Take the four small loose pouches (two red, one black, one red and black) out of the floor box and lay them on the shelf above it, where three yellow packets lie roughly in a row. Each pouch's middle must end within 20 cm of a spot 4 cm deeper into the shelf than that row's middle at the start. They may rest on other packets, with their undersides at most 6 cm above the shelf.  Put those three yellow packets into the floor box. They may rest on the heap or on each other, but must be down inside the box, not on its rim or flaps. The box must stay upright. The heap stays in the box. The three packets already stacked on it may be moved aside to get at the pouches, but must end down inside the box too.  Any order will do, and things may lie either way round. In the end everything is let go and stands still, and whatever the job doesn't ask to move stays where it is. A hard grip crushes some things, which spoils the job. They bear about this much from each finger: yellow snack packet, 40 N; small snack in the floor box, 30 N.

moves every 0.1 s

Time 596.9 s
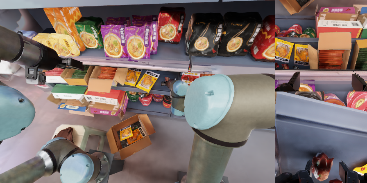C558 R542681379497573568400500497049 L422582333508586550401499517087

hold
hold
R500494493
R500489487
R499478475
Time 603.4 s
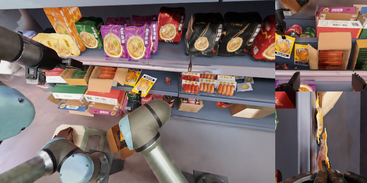C558 R486681360513501599500400501000 L422582333508586550401499517087

R477479460497499502500
R478470446490494504500
R483465440486489505500
R495460437477482507500
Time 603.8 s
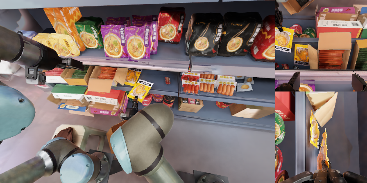C558 R479670342503515599504401514000 L422582333508586550401499517087

R500459438474478509500
R505469446473477509500
R503479452476478508500
R500501464480481505500
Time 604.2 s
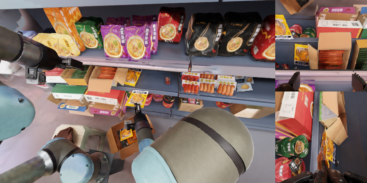C558 R480660322474543586505411546000 L422582333508586550401499517087

R499514468482482503500
R494540477484482500500
R492554480484481499500
R489570483484480497500
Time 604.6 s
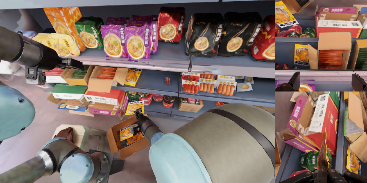C558 R478674314456559567493423563000 L422582333508586550401499517087

R490574482484480497500
R489577482484480497500
R490577483484480498500
R490576487487483498500
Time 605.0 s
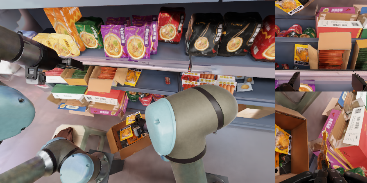C558 R474701308444572542473437573000 L422582333508586550401499517087

R492574491490487498500
R493572498494492499500
R495571502496495499500
R496570506
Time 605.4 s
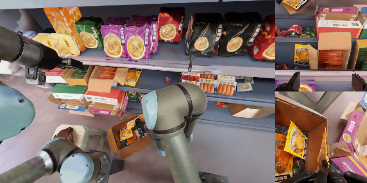C558 R471726307441575530465443574000 L422582333508586550401499517087

R496569506
R497566507
R497563506
R498549505
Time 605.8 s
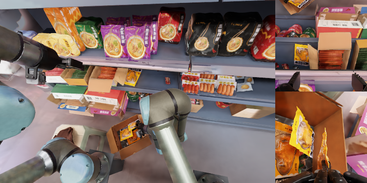C558 R470749310442575530465443574000 L422582333508586550401499517087

R498537503
R498526502
R499524502
R499520501
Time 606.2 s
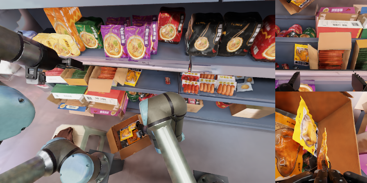C558 R469759311442575530465443574000 L422582333508586550401499517087

R499517501
R500511500
R500506499
R501502498
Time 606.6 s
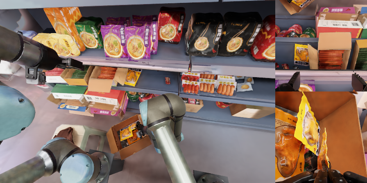C558 R469762312442575530465443574000 L422582333508586550401499517087

hold
R500502499500500500528
R500503499500500500528
R500503500500500500527
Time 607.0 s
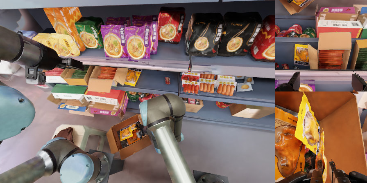C558 R469763312442575530465443574021 L422582333508586550401499517087

R500502500500500500514
hold
hold
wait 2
R499500497496500498500
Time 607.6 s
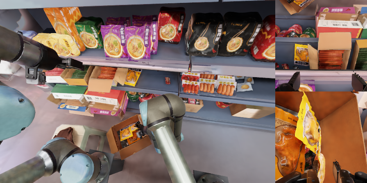C558 R469763311442576530464443574028 L422582333508586550401499517087

R498499494492500497500
R499501490487500494500
R500503489486500493500
R503507487485500492500
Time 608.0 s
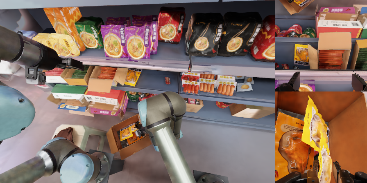C558 R469764308448583518461458582028 L422582333508586550401499517087

R505508487485500493500
R510499489488500495500
R513488492492500496500
R521467495496500498500
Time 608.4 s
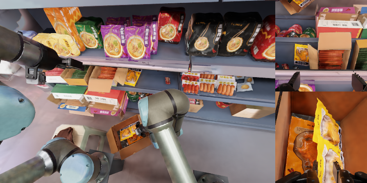C558 R473763304453588506459473587028 L422582333508586550401499517087

R525455496
R527441501503502501500
R525437505506503501500
R514435517515508501490
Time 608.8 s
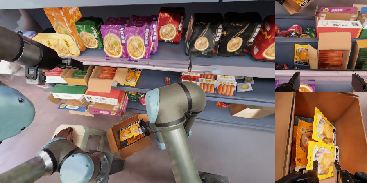C558 R482743304453588510461469587028 L422582333508586550401499517087

R505437526521511500490
R491442537529516501490
R485444542533517501500
R480446546536519501500
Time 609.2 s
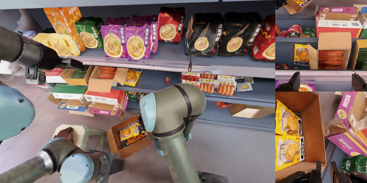C558 R479722318458576549477439576018 L422582333508586550401499517087

R480447545536519501500
R480447545536519501500
R480446545536519501500
R480446545536519501500
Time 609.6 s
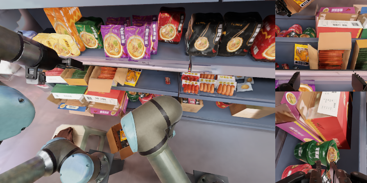C558 R472702335474544586493410544018 L422582333508586550401499517087

R481446544536519501500
R483453544533517501500
R484458545529516501500
R489477544519510500500
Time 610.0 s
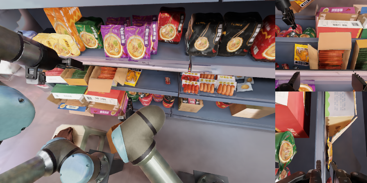C558 R466686351493506600500400506018 L422582333508586550401499517087

R493491541511506500500
R499504533503502500500
R499505526
R500504513
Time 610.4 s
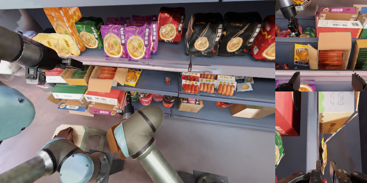C558 R464685362497500600500400500018 L422582333508586550401499517087

R500502506
hold
hold
R500499502495500499500
R500498504490500499500
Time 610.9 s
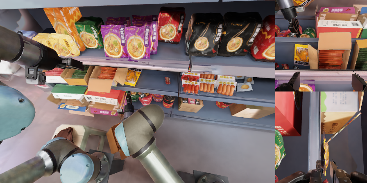C558 R464686363497504600499400504018 L422582333508586550401499517087

R500493508480500499500
R499491511475500500500
R500491513477500500500
R499493513483500500500
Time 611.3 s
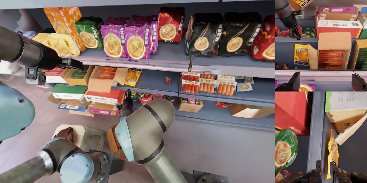C558 R464684367497531595498405531018 L422582333508586550401499517087

R500498521491500500500
R499500528496500500500
R499502531
R499503526
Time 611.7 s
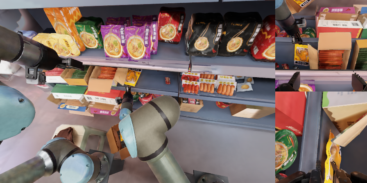C558 R464685376497536593498407536018 L422582333508586550401499517087

R500502521
R500501519
R499500516
R499500514
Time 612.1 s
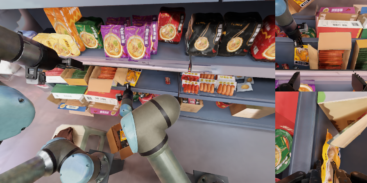C558 R464685383497536593498407536018 L422582333508586550401499517087

R500500508
R500500504
hold
hold
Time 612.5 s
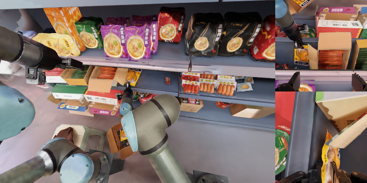C558 R464685384497536593498407536018 L422582333508586550401499517087

R500500501500500500482
R500500502500500500482
R500500502500500500483
hold
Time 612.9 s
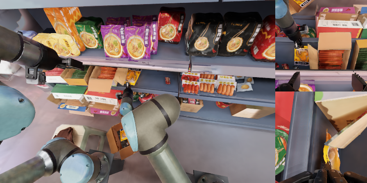C558 R464685385497536593499407536001 L422582333508586550401499517087

R498501493
R495500486
R491500476
R488497472
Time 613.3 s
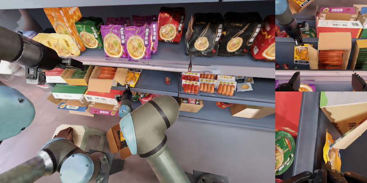C558 R462685379497536593498407536001 L422582333508586550401499517087

R489497474
R492497479
R495498489
R497498494
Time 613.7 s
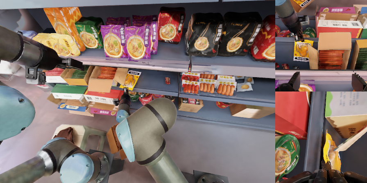C558 R459685373497536593498407536001 L422582333508586550401499517087

R499498499
R499498499
R499498499500500501517
R499498498500500501517
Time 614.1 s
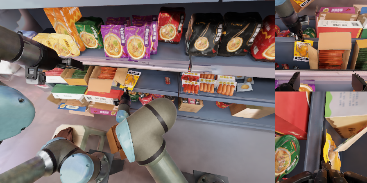C558 R459685373497536593499407536008 L422582333508586550401499517087

R499498489500500500516
R500498481
R500499480505500500500
R501500484510500501500
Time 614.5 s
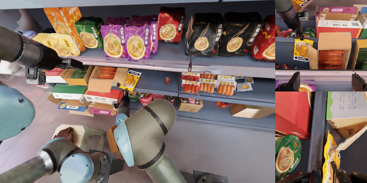C558 R459684367497533594499406533018 L422582333508586550401499517087

R501503490520500501500
R502504492526500500500
R502505495524500500500
R502504495518500500500
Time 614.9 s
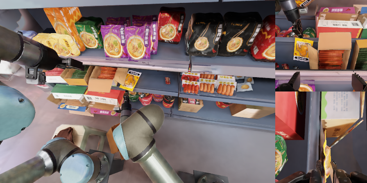C558 R460685364497506600500400506018 L422582333508586550401499517087

R501502497509500500500
R500502499504500500500
hold
hold
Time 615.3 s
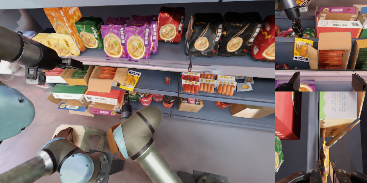C558 R460686364497500600500400500018 L422582333508586550401499517087

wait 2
R500500505
R500500509
R500500514
R500500514
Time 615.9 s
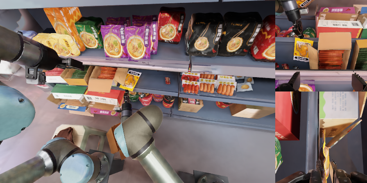C558 R460685367497500600500400500018 L422582333508586550401499517087

R501500515
R501500515
R501500516
R500500515
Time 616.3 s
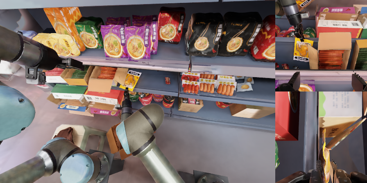C558 R460685373497500600500400500018 L422582333508586550401499517087

R500500513
R500500511
R500500507
R500500504
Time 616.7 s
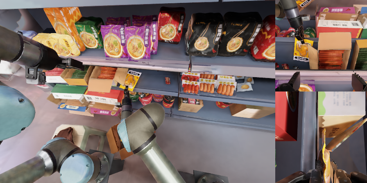C558 R460685376497500600500400500018 L422582333508586550401499517087

hold
hold
R501501501500500500482
R501501502500500500482
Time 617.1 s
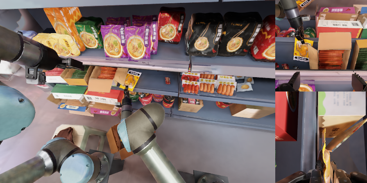C558 R460685376497500600500400500009 L422582333508586550401499517087

R501500502500500500483
hold
R500499494
R500499487
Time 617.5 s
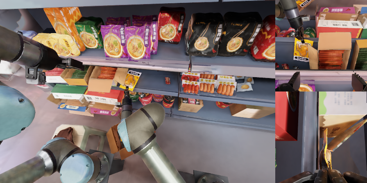C558 R460686376497501600500400501000 L422582333508586550401499517087

R500497476
R500495470
R500495471
R500495478
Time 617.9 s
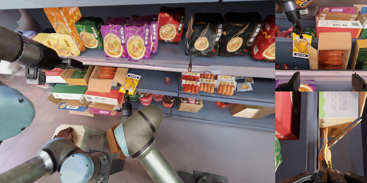C558 R460685366497501600500400501000 L422582333508586550401499517087

R499496489
R499496495
R499497499
R500498500
R500498500
R500498500
R500498500
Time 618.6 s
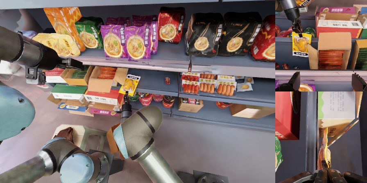C558 R460684364497500600500400500000 L422582333508586550401499517087

hold
hold
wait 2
R500499492
R500498484
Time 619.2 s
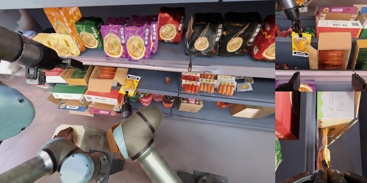C558 R460684363497500600500400500000 L422582333508586550401499517087

R501496466498500501500
R501494454496500501500
R509485443491495502500
R517478443488491503500
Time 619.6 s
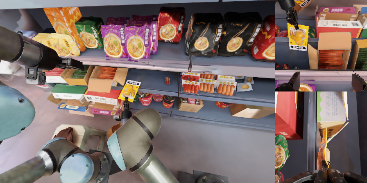C558 R462681346493507600501400507000 L422582333508586550401499517087

R529467446481485504500
R535463452478483505500
R538462456476481504500
R536465458478482504500
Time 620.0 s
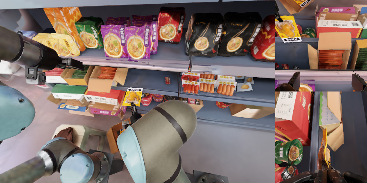C558 R474668329472532590502406534000 L422582333508586550401499517087

R525478463480483503500
R518489467481485502500
R504511472483486501500
R497523474485487499500
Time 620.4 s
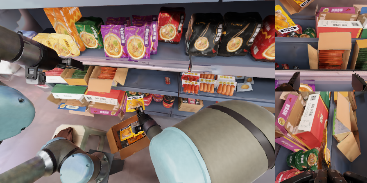C558 R479666317455551574496416555000 L422582333508586550401499517087

R485545476486486498500
R478557477485486497500
R473566477485485497500
R471567477485485496500
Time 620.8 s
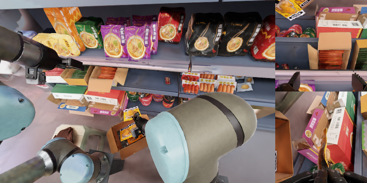C558 R472685308446564554482428567000 L422582333508586550401499517087

R472569477486485496500
R472569478486486496500
R478569483488489497500
R481570488490491498500
